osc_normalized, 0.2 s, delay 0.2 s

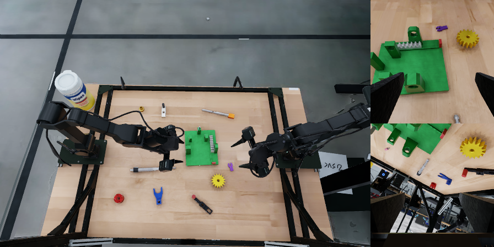R -57 -185 192, -7 78 -62, -84 -38 -38, 80. L -28 40 136, -3 -76 -64, -100 3 0, 78. Camera -290 17 1021, 41 1 -91, 1 -100 0

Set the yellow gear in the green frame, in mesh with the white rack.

[-0.083, 0.071, -0.091, -0.244, -0.288, 0.191, -1.00, 0.000, 0.000, 0.000, 0.000, 0.000, 0.000, -0.99]
